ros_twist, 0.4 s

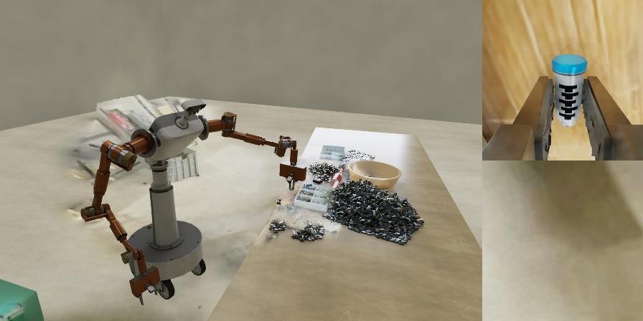R 412 -442 -475, 16 -1 -99, 1 -100 1, 84. L 819 369 20, -1 0 -100, -100 -9 1, 13. Base. Camera 1671 -1213 844, -58 74 -34, 79 62 0

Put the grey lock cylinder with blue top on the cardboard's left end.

right_twist: {linear: {x: 0.000, y: 0.000, z: 0.000}, angular: {x: 0.00, y: 0.00, z: 0.00}}
right_gripper: {position: 0.084}
left_twist: {linear: {x: 0.002, y: 0.000, z: 0.040}, angular: {x: 0.00, y: -0.01, z: 0.00}}
left_gripper: {position: 0.009}
cmd_vel: {linear: {x: 0.000, y: 0.000}, angular: {z: 0.000}}
